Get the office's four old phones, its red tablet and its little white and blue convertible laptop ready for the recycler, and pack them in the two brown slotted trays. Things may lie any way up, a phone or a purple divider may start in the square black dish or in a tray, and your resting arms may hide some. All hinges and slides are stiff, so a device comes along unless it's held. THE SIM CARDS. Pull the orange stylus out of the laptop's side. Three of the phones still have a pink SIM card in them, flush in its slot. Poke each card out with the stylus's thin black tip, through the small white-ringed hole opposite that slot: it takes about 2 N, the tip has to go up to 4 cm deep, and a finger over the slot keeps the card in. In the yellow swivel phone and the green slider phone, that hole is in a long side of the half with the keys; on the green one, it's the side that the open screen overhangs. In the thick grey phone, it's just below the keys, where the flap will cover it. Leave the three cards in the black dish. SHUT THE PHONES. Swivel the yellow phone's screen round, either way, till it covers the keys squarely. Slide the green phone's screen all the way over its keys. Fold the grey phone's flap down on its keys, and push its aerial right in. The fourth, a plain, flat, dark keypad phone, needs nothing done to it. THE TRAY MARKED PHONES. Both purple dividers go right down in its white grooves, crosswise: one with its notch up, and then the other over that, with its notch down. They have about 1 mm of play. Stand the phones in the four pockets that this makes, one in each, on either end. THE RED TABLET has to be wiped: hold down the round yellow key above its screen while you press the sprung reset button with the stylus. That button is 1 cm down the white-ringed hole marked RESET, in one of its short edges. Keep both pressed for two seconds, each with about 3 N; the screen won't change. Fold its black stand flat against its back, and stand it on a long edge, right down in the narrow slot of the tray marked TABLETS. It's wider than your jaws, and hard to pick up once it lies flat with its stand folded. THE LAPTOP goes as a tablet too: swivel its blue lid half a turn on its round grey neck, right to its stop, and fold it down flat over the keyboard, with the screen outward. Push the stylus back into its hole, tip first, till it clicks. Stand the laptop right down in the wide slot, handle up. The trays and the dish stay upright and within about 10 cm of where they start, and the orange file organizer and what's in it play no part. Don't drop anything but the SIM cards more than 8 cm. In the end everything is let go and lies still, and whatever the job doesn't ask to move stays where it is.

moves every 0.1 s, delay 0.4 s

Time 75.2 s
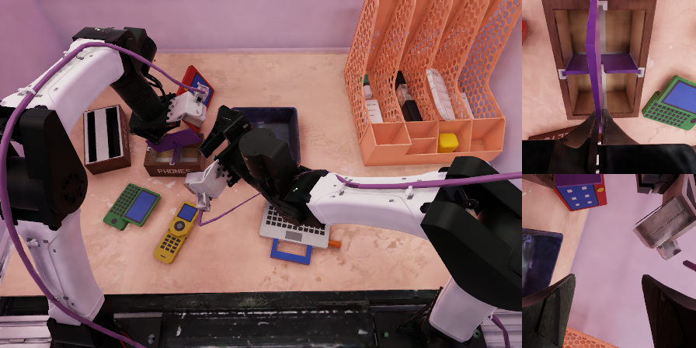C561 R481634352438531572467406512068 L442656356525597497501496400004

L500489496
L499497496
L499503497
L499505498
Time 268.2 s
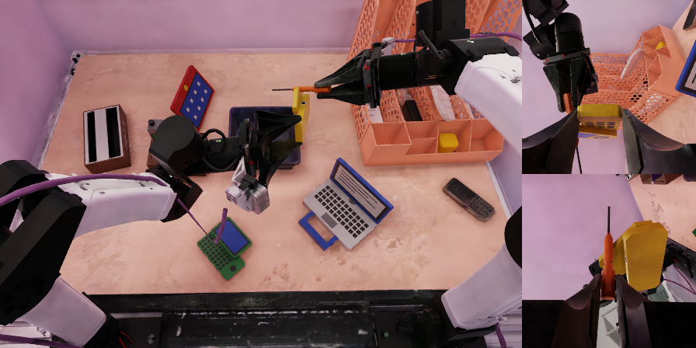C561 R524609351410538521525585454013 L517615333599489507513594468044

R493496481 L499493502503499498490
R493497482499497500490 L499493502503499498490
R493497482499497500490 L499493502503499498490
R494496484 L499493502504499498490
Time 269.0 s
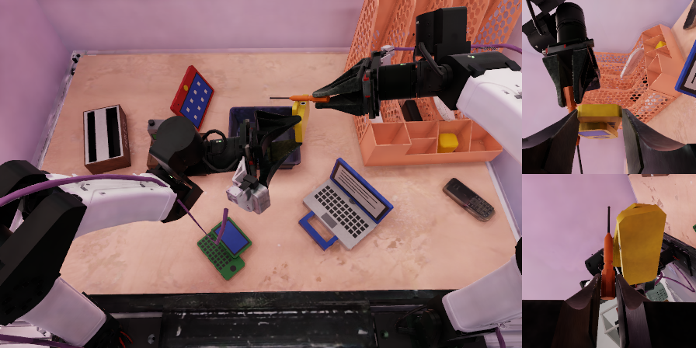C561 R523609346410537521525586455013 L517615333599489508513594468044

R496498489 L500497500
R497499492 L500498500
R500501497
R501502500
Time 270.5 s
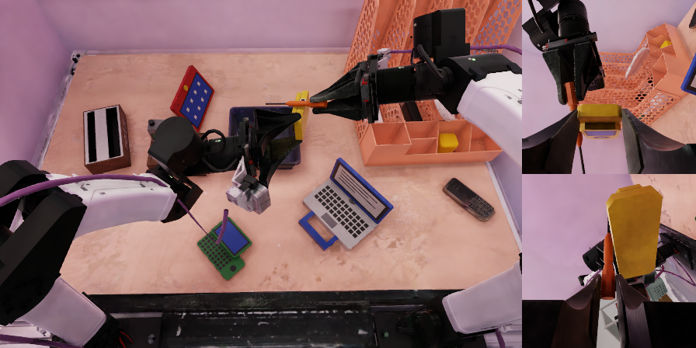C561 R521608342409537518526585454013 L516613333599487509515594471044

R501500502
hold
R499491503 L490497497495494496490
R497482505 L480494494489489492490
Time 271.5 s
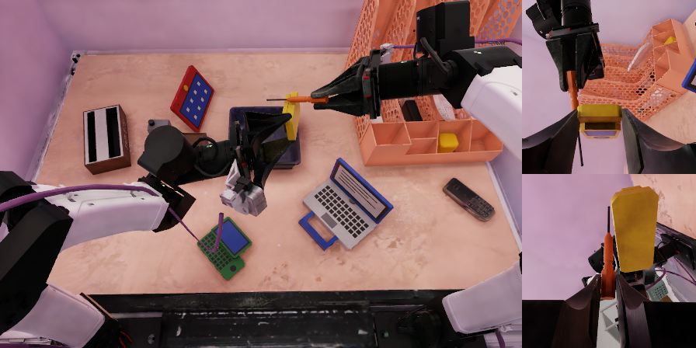C561 R521605342410538519526585454013 L511611332597484518522592466044

R498494504 L439534492459466487490
R498494502 L433534492457463484490
R498496500 L433530498456462481490
R498497499 L436532506456463479490
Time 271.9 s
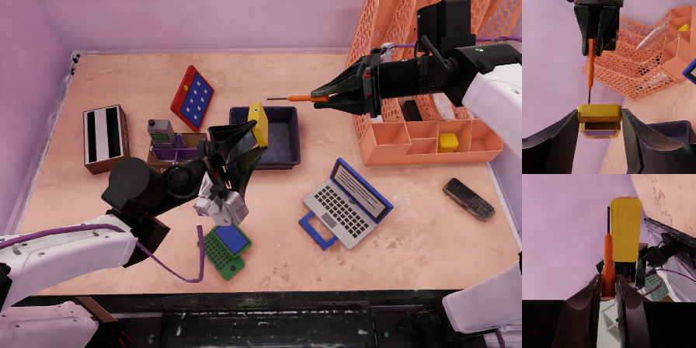C561 R521605343410539519526584453013 L497611328589479542539581457044

R498498499 L445540522453463479490
R498499499 L452541533452464479490
L459529546455463478490
L460523555458462478490
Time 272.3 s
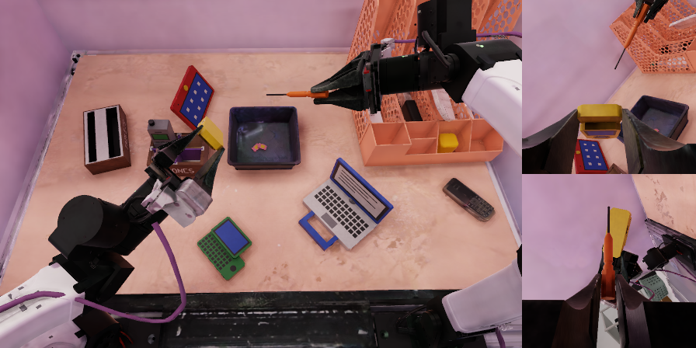C561 R521604344410538519526585454013 L477605324565476572570557456044

L470518566462465479490
L480513571467470481490
L490512562477478485490
L497510551485485489490
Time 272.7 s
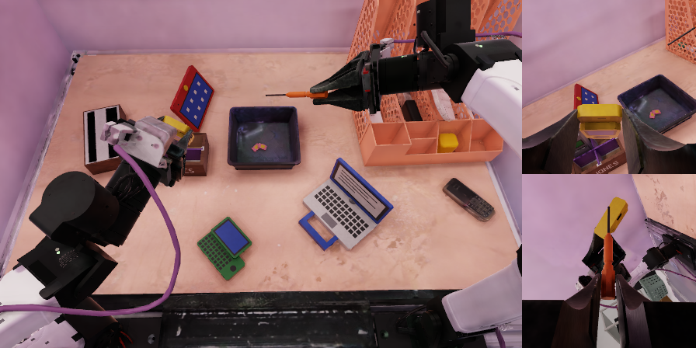C561 R521604343410538519526585454013 L463605334533495594592524469044

L501520528494492492490
L503526515500496493490
L502534504502497494490
L502539502503498494490
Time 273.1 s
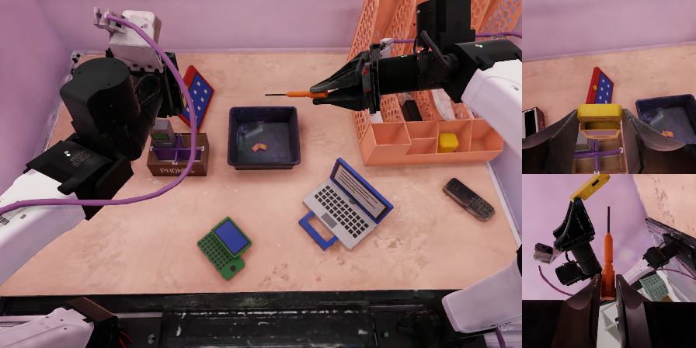C561 R521604343409538519526585454013 L457603358505517598600503494044

L502544501502498495490
L502544501502499495490
L502547500501499496490
L501549499500499496490
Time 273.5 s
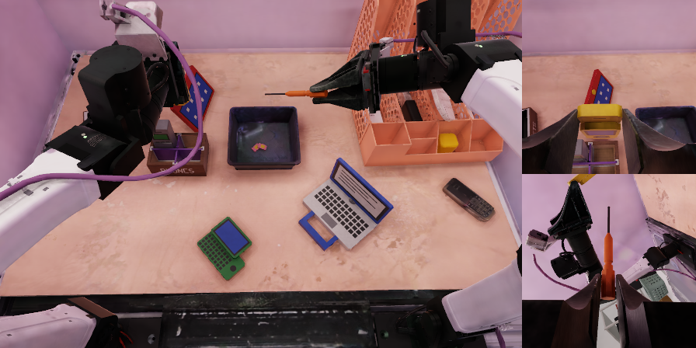C561 R521603343409537519526585455013 L456607363502517599600499499044

L500555496497499498490
L498560494495499499490
L498546494495499499490
L499531495497499498490
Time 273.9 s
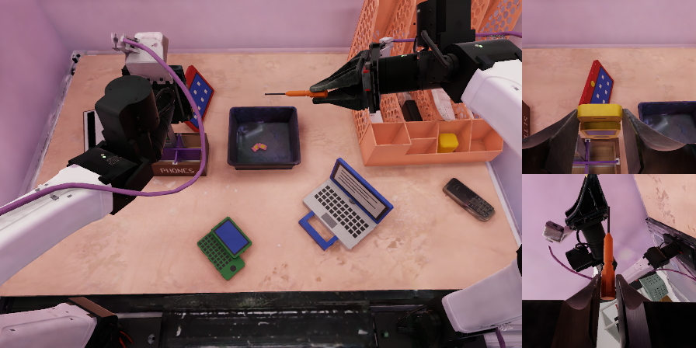C561 R521603343409537519526585455013 L456616363501516599600498499044

L500516497
L500512497
L500515496
L499517495497499498490
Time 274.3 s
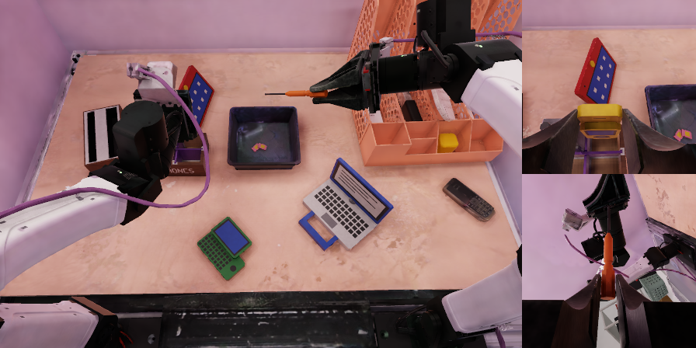C561 R521603343409537519526585455013 L456631362501520598600499499044

L499517496497499499490
L500513497
L500507499
hold
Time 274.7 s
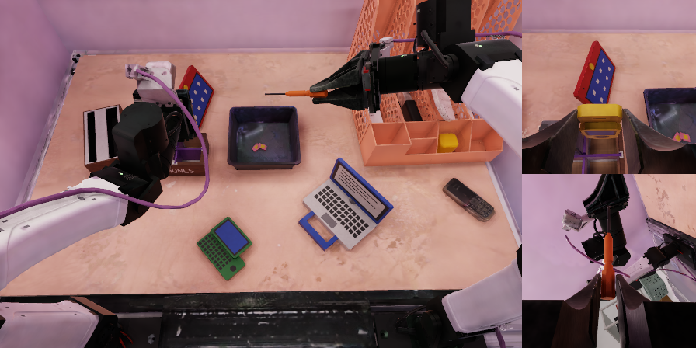C561 R521603343409537519526585455013 L456630362501518598600498499044

L501498500
hold
hold
hold
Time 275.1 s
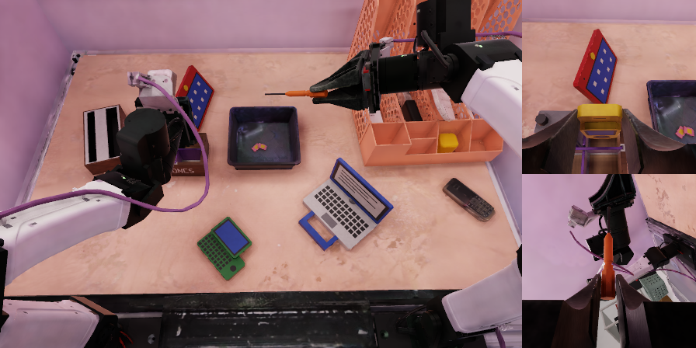C561 R521603343409537519526585455013 L455635361500521598600497500044

L502502496489501502490
L502505492479501503490
L504492495476501503490
L505475498479501503490
L503479496485501502490
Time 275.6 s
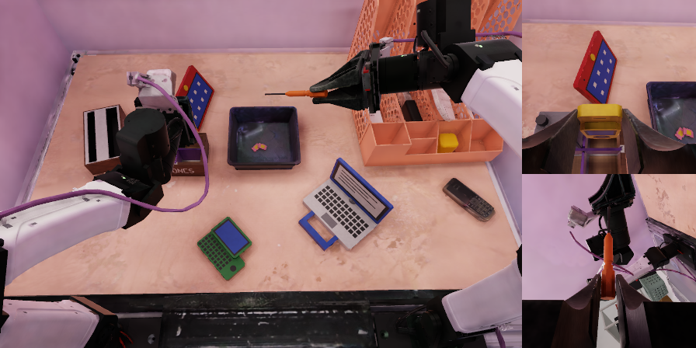C561 R521603343409537519526585455013 L455635361500521598600497501044

L500491492489501502490
L497504488491501502490
L498504490493501501490
L500497494497501500490
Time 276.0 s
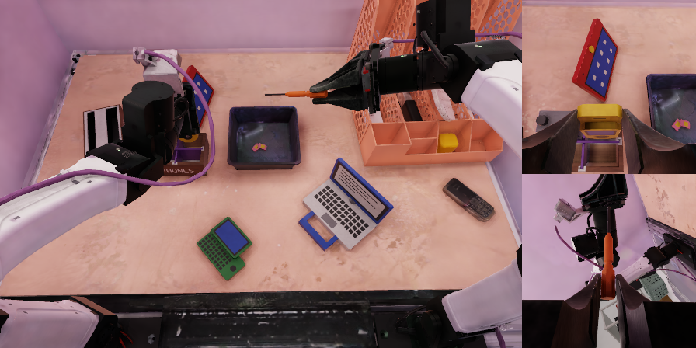C561 R521604343409537519526585455013 L457631363499536593600499502044

L500493496
L501491497
L501489499
L501490501
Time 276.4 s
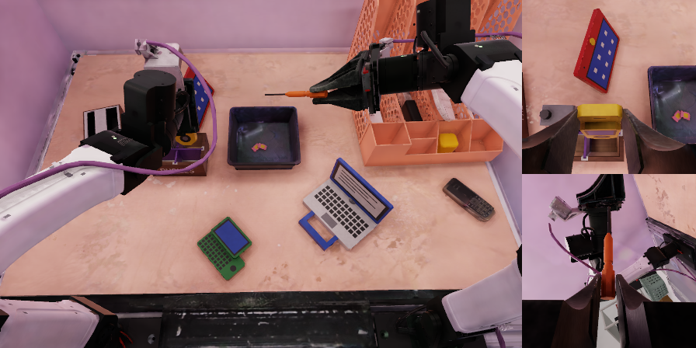C561 R521604343409537519526585455013 L457632361498543590600501502044

L501494502
L500498501
hold
hold
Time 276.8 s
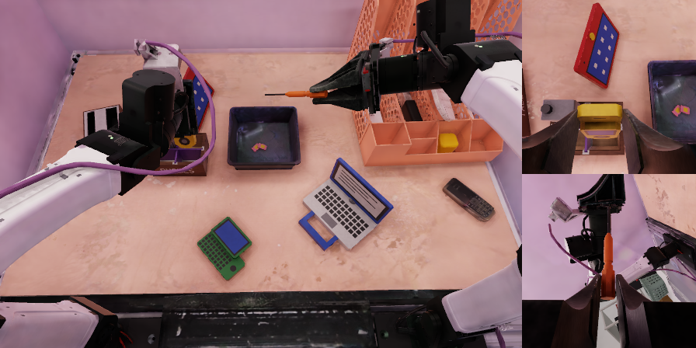C561 R521604343409537519526585455013 L457631360499544590600501501044

L500504501499500501490
L501507502
L501509502498500501490
L501512502
L501514503497500501490
L501516503497500502490
L502519503497500502490
L502520503497500502490
L502520503
L502520503
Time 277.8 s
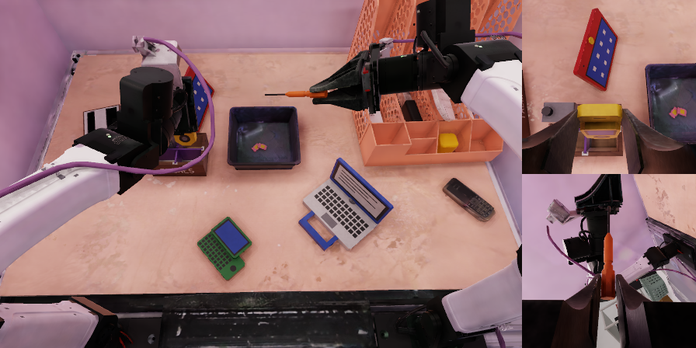C561 R521604343409537519526585455013 L457630360499544590600500501044

L502521503
L502522502
L502525501
L501528500
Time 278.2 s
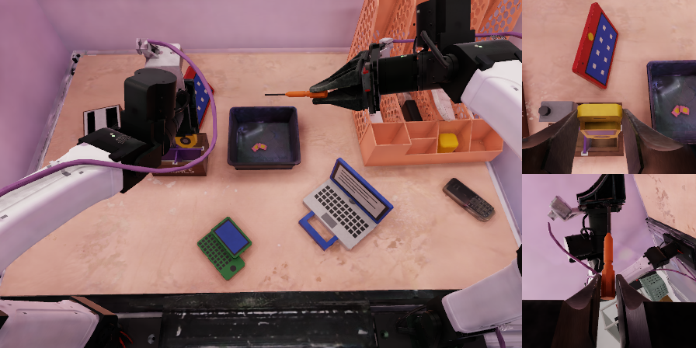C561 R521604343409537519526585455013 L457632361499545589600501501044

L501528500497500501490
L501528500497500501490
L502527500497500501490
L502527499
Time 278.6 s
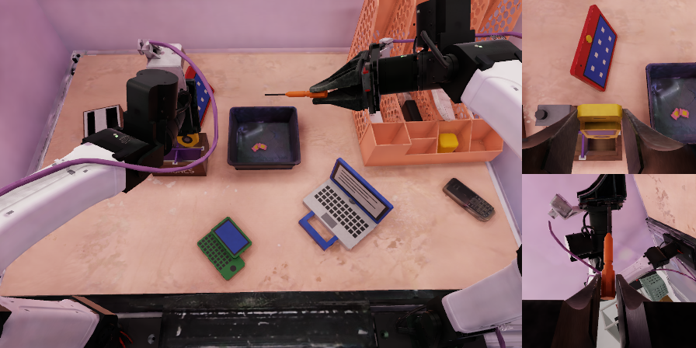C561 R521604343409537519526585455013 L457633362499544590600500501044

L501528499497500501490
L501529498497500502490
L501528498
L501525498
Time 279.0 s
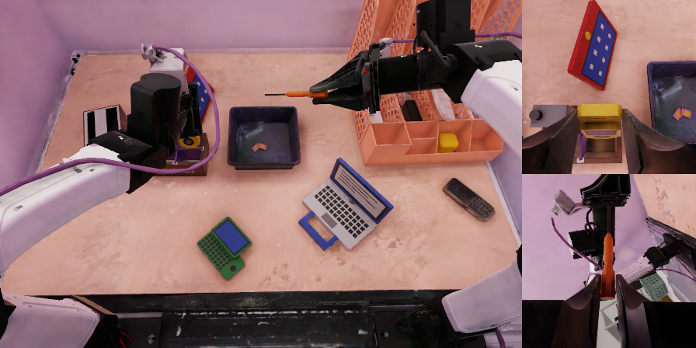C561 R521604343409537519526585455013 L458636362499545589600500501044

L501522498
L501521497497501502490
L500521496497501502490
L500521496497501502490
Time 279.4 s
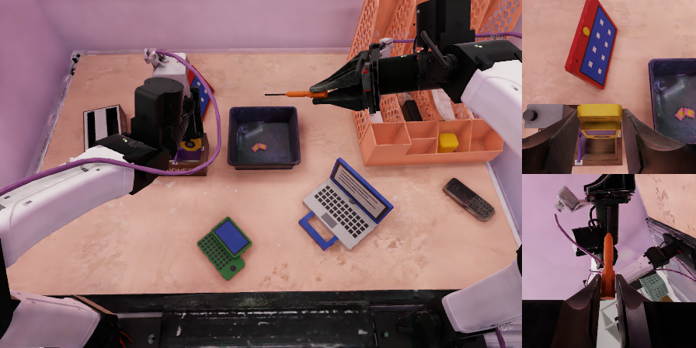C561 R521604343409537519526585455013 L458639363499545589600500501044

L500521496497501502490
L500521496496501502490
L500520495495501503490
L499520493494500503490
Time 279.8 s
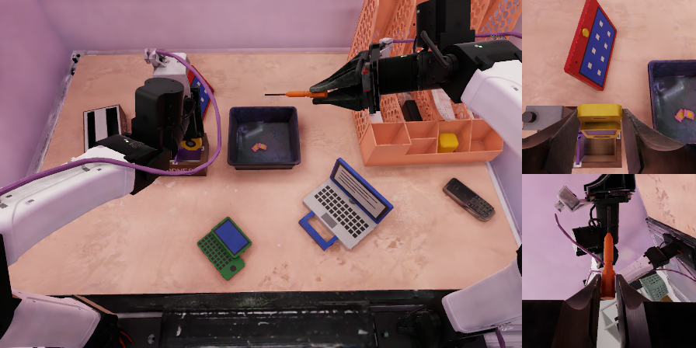C561 R521604343409537519526585455013 L458639363499544590600500501044

L500500500500500500490
L500500500
hold
hold
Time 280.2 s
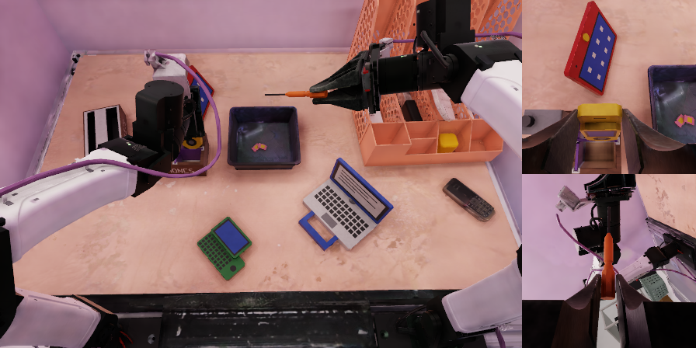C561 R521604343409537519526585455013 L458639364498542591600499502044

L500504499498500500490
L500507498497500501490
L500507498497500501490
L499510497495500501490
L499513496494501501490
L499513496494501501490
L499516495492501501490
L499519494491501502490
L499519494491501502490
L499522492490501502490
L499525491488501502490
L499525491488501502490
L499525491488502502490
L499525490488502502490
L499525490488502502490
L499525490488502502490
L499525490488502502490
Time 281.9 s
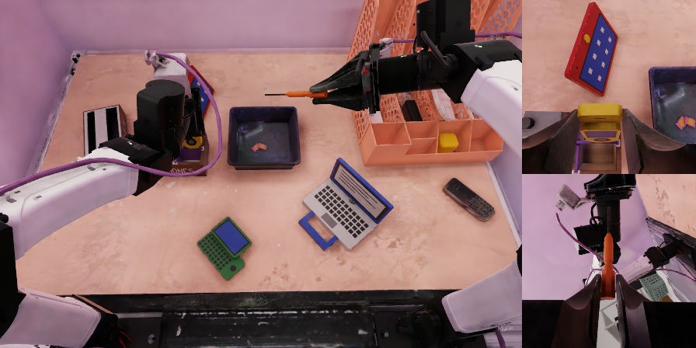C561 R521604343409537519526585455013 L458639365498541591600500503044

L499525489488502502490
L499525489488502502490
L499525489488502502490
L499511492492501502490
L499497495496500502490
L498494493495500502490
L499491492493501502490
L499487489493502501490
L499484486492503500490
L496477484495502499490
L493470484497501498490
L493471489
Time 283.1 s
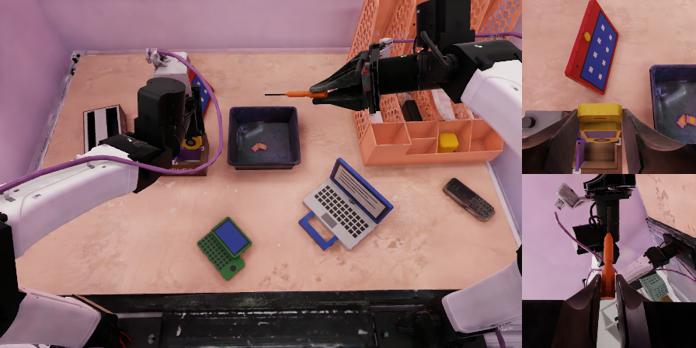C561 R521604343409537519526585455013 L458639365497544590600501502044

L495472495502500497490
L496472501504499497490
L497471504505498496490
L496470505506498496490
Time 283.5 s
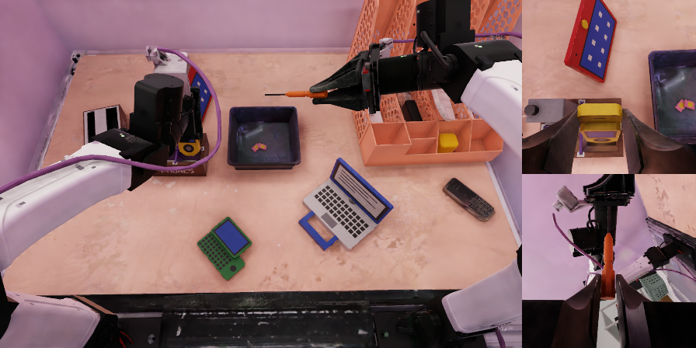C561 R521604343409537519526585455013 L458639360500551586600502499044

L497469505507498496490
L497470506507498496490
L498479504505499497490
L499491502
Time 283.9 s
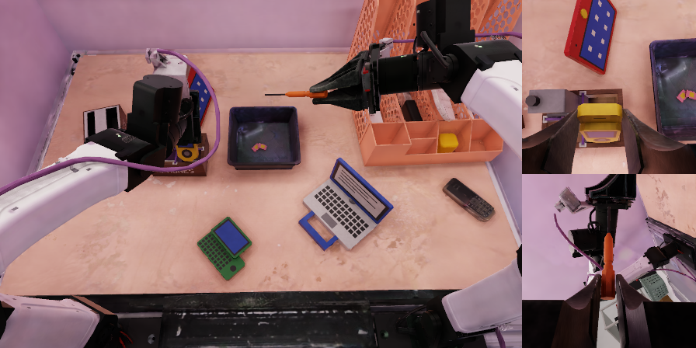C561 R521604343409537519526585455013 L458639359500553584600502498044

L499503500
L500507499
L501506499
L500506499
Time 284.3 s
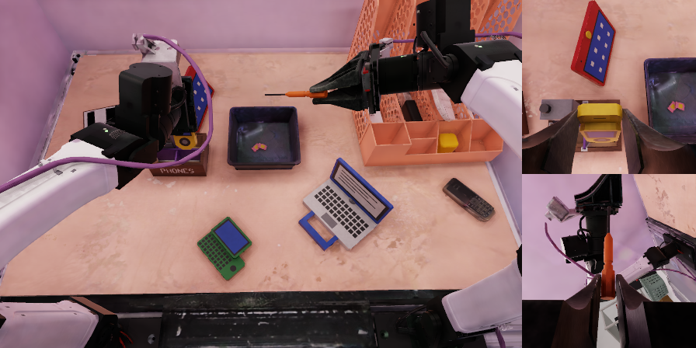C561 R521604343409537519526585455013 L457631360501548588600499500044

L500506499
L500506499
L500505499
L500505499
L500505499
L500505499
L500505499
L500505499
L500505499
L500504499
L500503499
L500502500
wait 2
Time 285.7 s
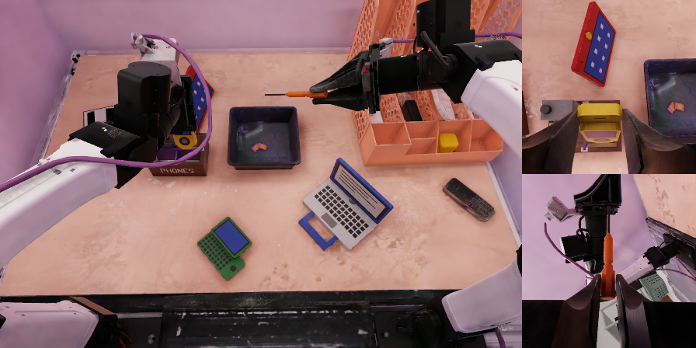C561 R521604343409537519526585455013 L457631360501548588600498500044

hold
hold
hold
L500502501499500501490
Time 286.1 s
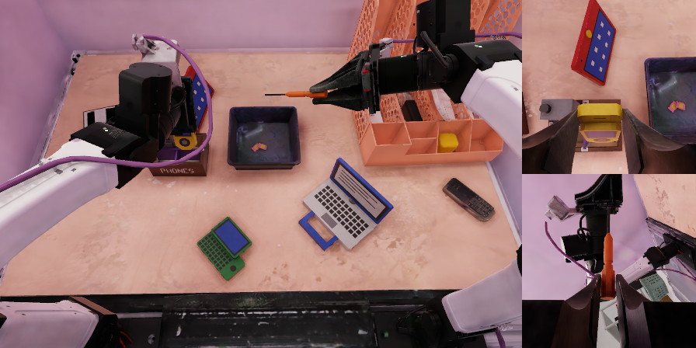C561 R521604343409537519526585455013 L457631360501548588600499500044

L500505501
L500505501
L500503501
hold
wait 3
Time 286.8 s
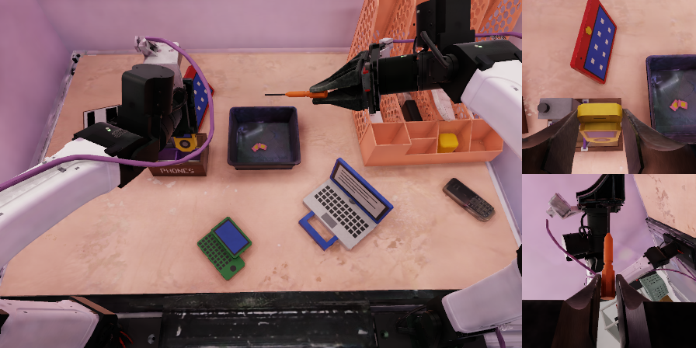C561 R521604343409537519526585455013 L457633360501550587600499500044

hold
hold
hold
hold
L500498501
L500498501
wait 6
L500502501499499500490
L500505502
L500507502498499501490
L500508503
L500507503499499500490
L500505503
L500506502
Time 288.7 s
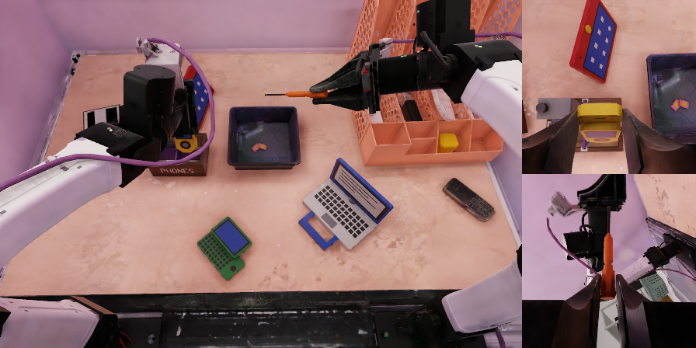C561 R521604343409537519526585455013 L457634360500550586600500500044

L500507502
L500508501
L500509501
L500509501
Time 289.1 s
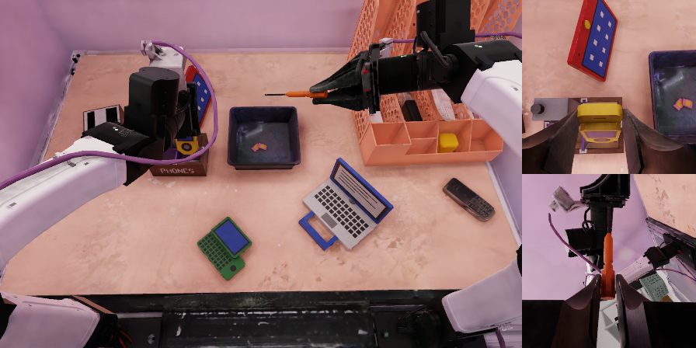C561 R521604343409537519526585455013 L457637361500552586600500500044

L500508501
L500508501
L501508501
L501507501
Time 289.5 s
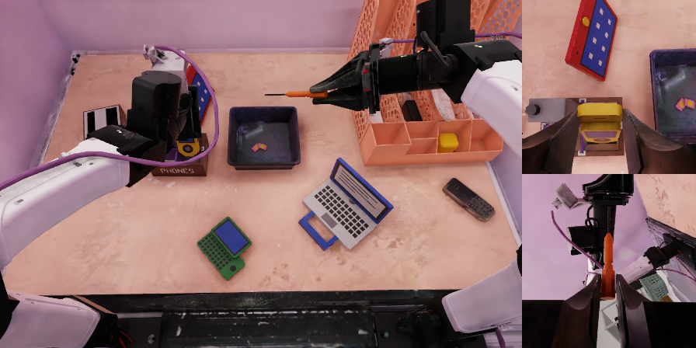C561 R521604343409537519526585455013 L457639361500552586600500500044

L501508501
L501509501
L501509502
L502509503
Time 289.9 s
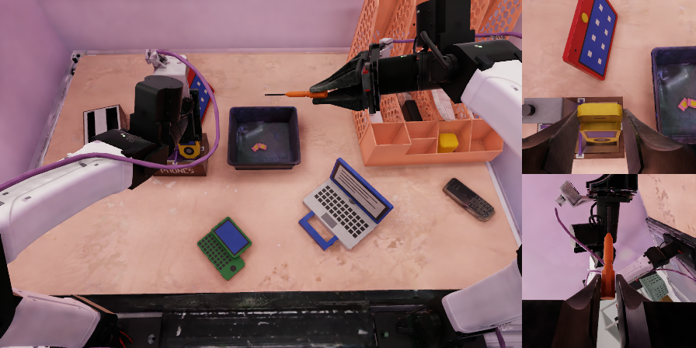C561 R521604343409537519526585455013 L457642361500552585600500500044

L502508503
L503507503
L502506503
L502504503
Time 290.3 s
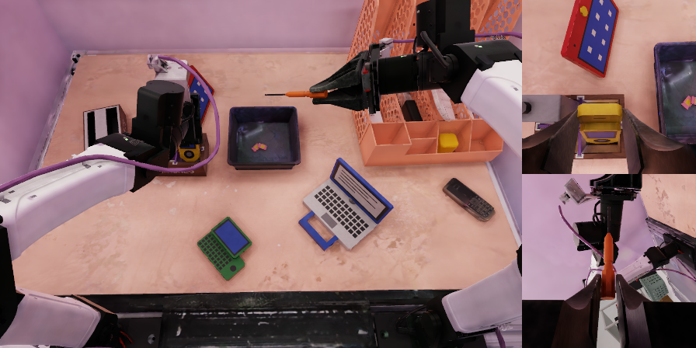C561 R521604343409537519526585455013 L457644361500553585600501500044

L502503502
L502503502
L502503501
L502502501
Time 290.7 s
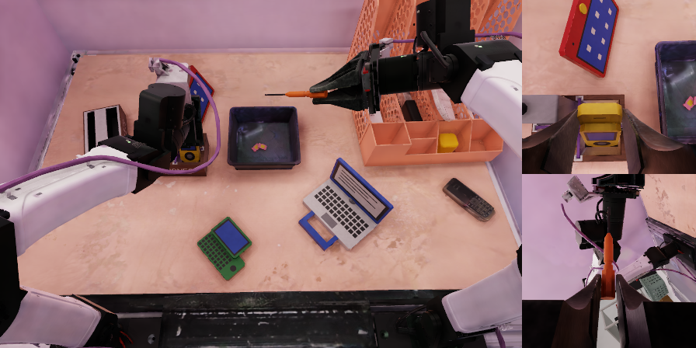C561 R521604343409537519526585455013 L457646361500552585600501500044

L502502501
L502502500
L502502500
hold
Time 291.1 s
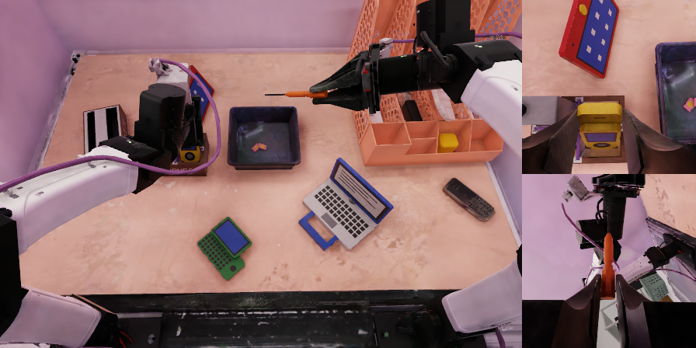C561 R521604343409537519526585455013 L457646362500552586600501500044

hold
hold
hold
hold
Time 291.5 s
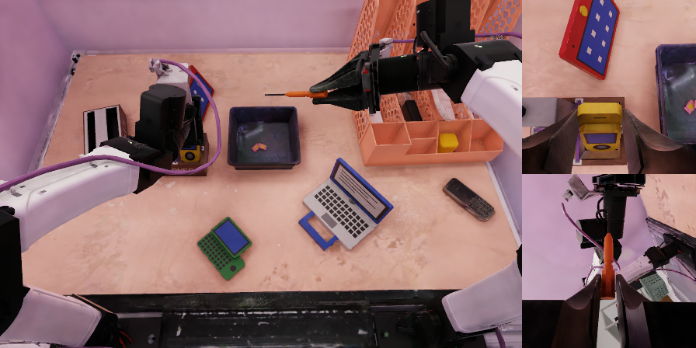C561 R521604343409537519526585455013 L457646362499551586600500501044

L500492501507499500490
L499484503514499499490
L500479501519498499490
L500471500522499498490
L500466499523499498490
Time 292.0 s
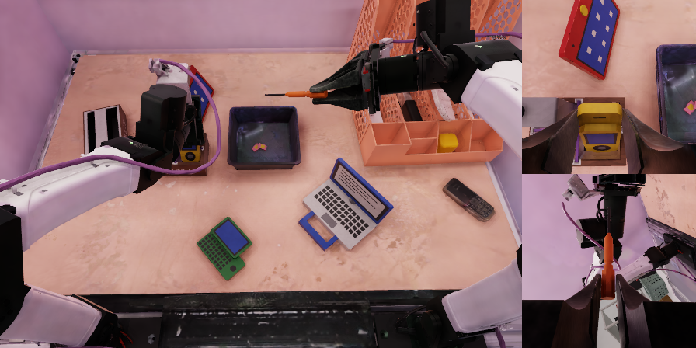C561 R521604343409537519526585455013 L457647362499551586600500501044

L499465498523499499490
L499464497523500499490
L500462496523500499490
L499467494521500500490
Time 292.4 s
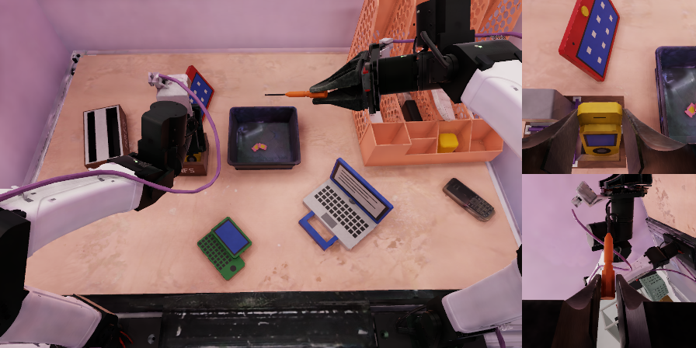C561 R521604343409537519526585455013 L457648361498542591600499503044

L498472493518500501490
L498476494514500502490
L499479496511501502490
L500482498509501501490
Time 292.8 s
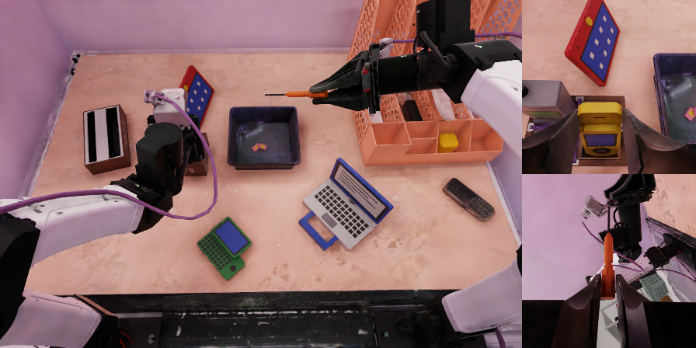C561 R521604343409537519526585455013 L457647358498528596600499503044

L501486497508501501490
L501490496506501501490
L502493496505502501490
L502495497504502502490
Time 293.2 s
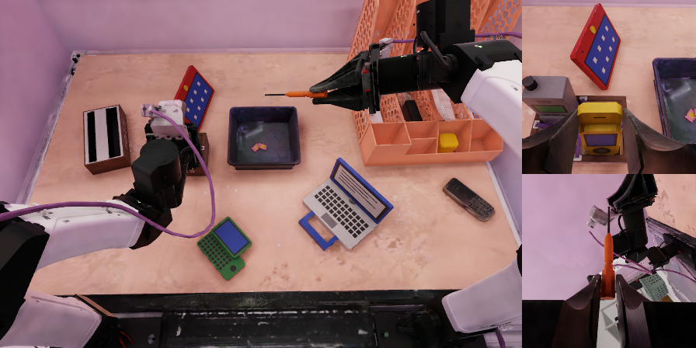C561 R521604343409537519526585455013 L456645355497519598600499503044

L502496498503502502490
L502496499502502503490
L502496499501502503490
L502496499501502503490
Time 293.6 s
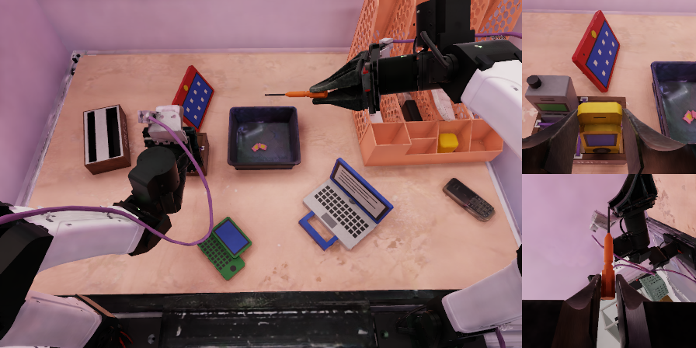C561 R521604343409537519526585455013 L456645354497515599600498503044

L502496500501502503490
L502497500501501503490
L502497500
L502497500
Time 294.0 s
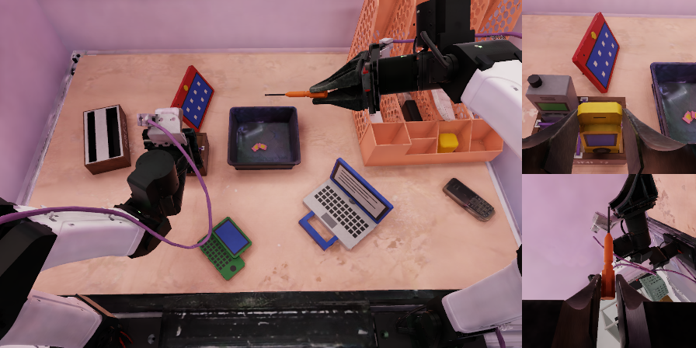C561 R521604343409537519526585455013 L456644353497514599600498503044

L501498500
L500498500
hold
hold
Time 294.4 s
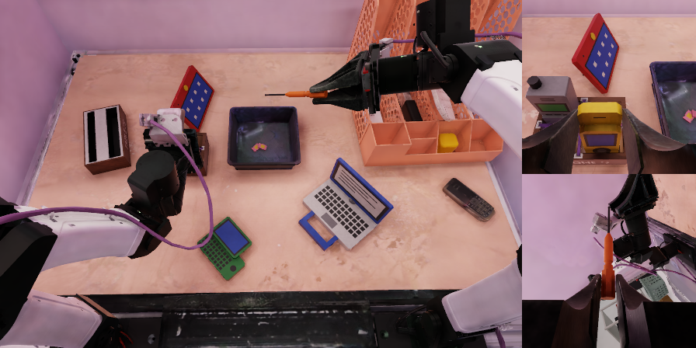C561 R521604343409537519526585455013 L457644353498513599600500502044

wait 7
L500501501
L500504502499500500490
L500506503498500501490
L501508504
L501511505497499502490
L501512505497499502490
L501513506496500502490
L502512507497500502490
L503510506497500501490
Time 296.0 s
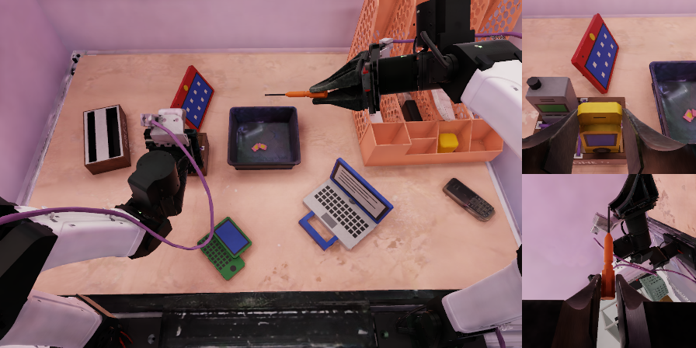C561 R521604343409537519526585455013 L457644353498513599600501502044

L504511507497500502490
L503510507497500501490
L503509507
L502507506
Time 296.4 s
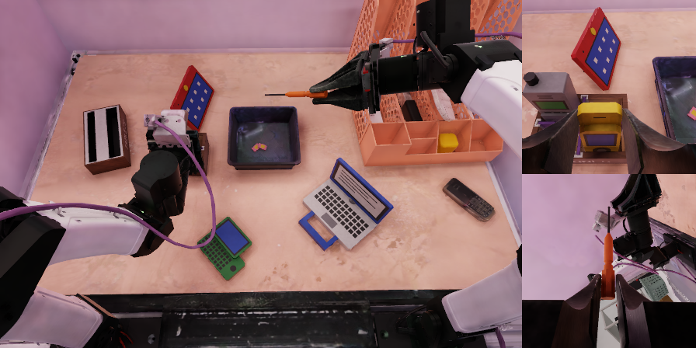C561 R521604343409537519526585455013 L457647354497515599600503503044

L502505505
L502504505
L503504505
L503504505
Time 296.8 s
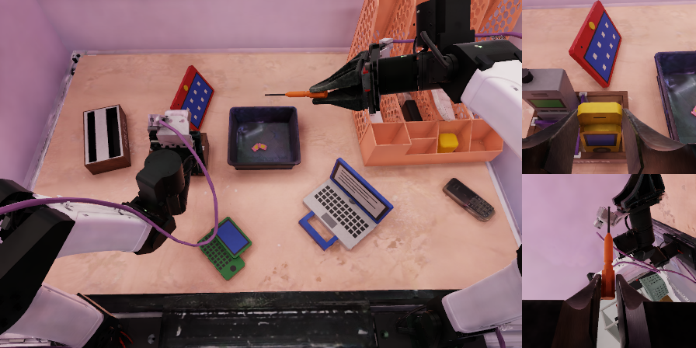C561 R521604343409537519526585455013 L457649354497517598600504503044

L503504504
L502503502
L501503500
L501503500
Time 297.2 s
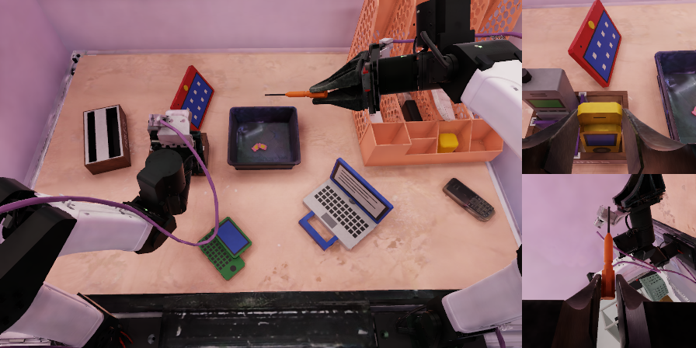C561 R521604343409537519526585455013 L457649355497517598600504503044

L501503499
L501503499
L500502499
L499502499
